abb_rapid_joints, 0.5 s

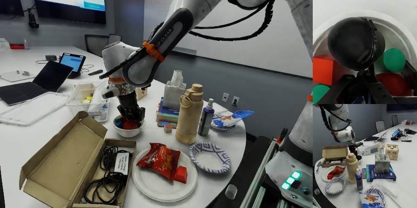R joints 0 38 25 -108 -33 129 -62, 544 191 56, -9 -24 -97, -95 -28 16, 42. Camera 81 547 444, 62 -65 -44, -69 -72 8
MoveAbsJ [-0.2,37.9,24.6,-108.1,-33.5,128.8,-61.9], vmax, fine, tool0;
g_MoveTo 42.4;

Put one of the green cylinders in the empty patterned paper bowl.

MoveAbsJ [-1.0,37.3,25.4,-109.0,-33.8,128.9,-61.6], vmax, fine, tool0;
g_MoveTo 42.8;
